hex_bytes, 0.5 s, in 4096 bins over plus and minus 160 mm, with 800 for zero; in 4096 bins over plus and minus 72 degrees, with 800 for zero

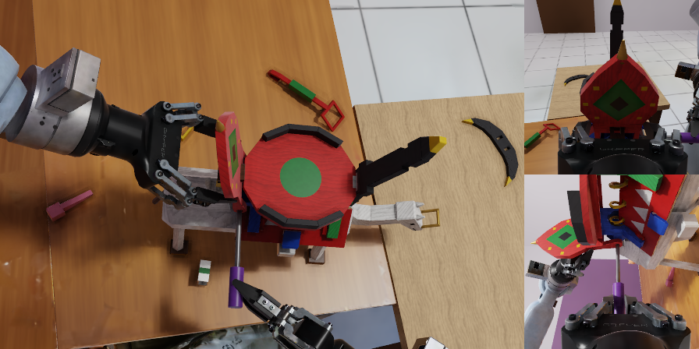R 74 694 118, -81 -1 59, -1 100 0, 16. L 60 646 246, 86 52 -3, -4 0 -100, 73. Camera 872, 13 93 35, 99 -14 0

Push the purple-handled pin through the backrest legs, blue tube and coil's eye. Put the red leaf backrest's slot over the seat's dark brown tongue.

835803821800800800FFF7FF7FF7F7800800800AC4
